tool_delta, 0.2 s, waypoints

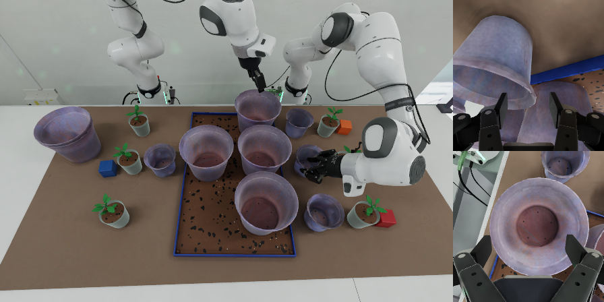R 127 538 705, 31 93 17, 33 6 -94, 88. L 315 701 443, -44 74 50, -62 15 -77, 54. Camera 802, 2 81 58, 100 -2 0

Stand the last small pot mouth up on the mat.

R500500500 L486497452500500500534
